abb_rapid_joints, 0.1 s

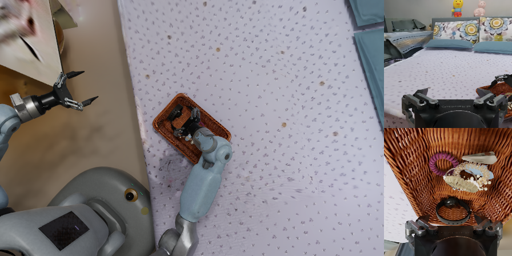R joints -20 80 6 71 157 14 82, 567 55 56, 8 72 -69, -99 -3 -14, 96. L joints 95 -60 -71 -134 -41 35 23, 419 325 248, 92 -27 -29, -29 -96 0, 104. Camera 453 -126 1166, 10 9 -99, 68 -73 0
T_ROB_R: MoveAbsJ [-19.5,79.8,5.7,70.7,157.5,14.5,81.5], vmax, fine, tool0;
T_ROB_R: g_MoveTo 95.8;
T_ROB_L: MoveAbsJ [95.1,-60.0,-71.2,-134.4,-41.2,34.6,22.8], vmax, fine, tool0;
T_ROB_L: g_MoveTo 103.6;

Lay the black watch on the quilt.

T_ROB_R: MoveAbsJ [-19.9,81.7,4.6,68.3,156.7,13.4,79.5], vmax, fine, tool0;
T_ROB_R: g_MoveTo 96.6;
